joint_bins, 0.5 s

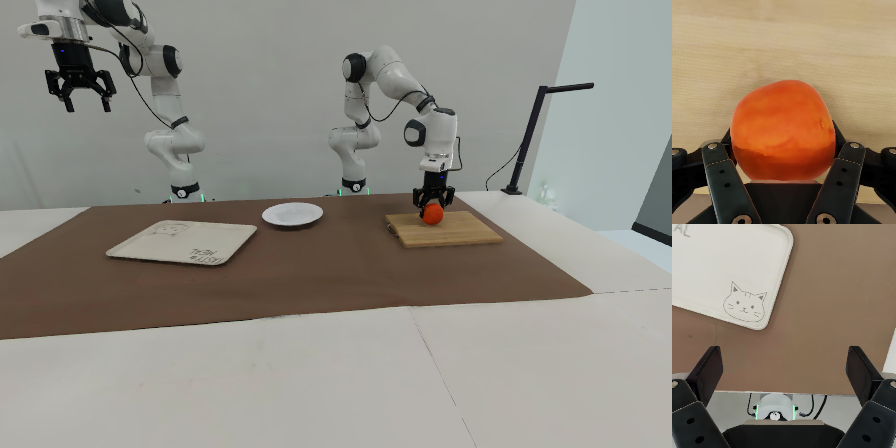R joints 2 -5 -4 -91 -1 87 -3, 527 -413 397, 1 0 -100, 5 -100 0, 88. L joints 3 11 13 -123 -5 135 18, 531 599 46, 0 0 -100, 8 -100 0, 67. Camera 1493 172 453, -91 9 -40, 10 99 -1

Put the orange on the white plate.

128 128 128 128 128 128 128 255 124 104 125 126 137 107 118 78
